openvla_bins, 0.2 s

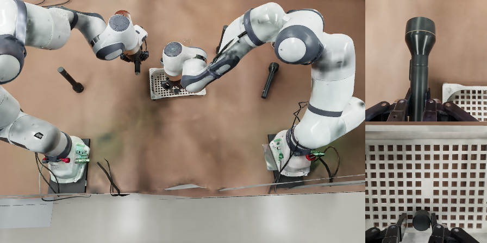R -37 -165 1201, 0 31 95, 100 -9 3, 39. L -225 -300 1152, -1 13 99, 100 -10 2, 22. Camera 1112, -1 -31 -95

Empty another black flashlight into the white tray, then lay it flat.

135 121 108 129 128 128 133 128 128 128 128 128 128 1
